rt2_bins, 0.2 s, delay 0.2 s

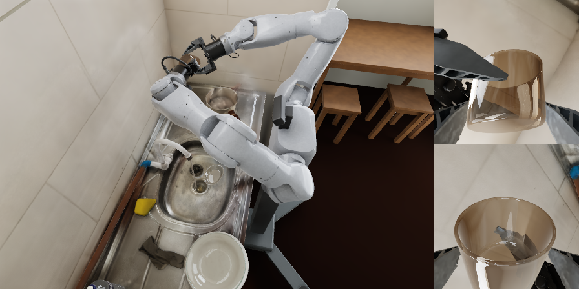R 434 -221 409, 82 46 -34, -57 68 -47, 82. L 441 -217 417, 0 -98 -19, 86 9 -50, 71. Camera 156 585 1024, 12 -57 -81, -98 -19 0

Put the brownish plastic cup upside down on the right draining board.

0 125 127 133 128 128 128 0 131 130 131 128 128 128 164
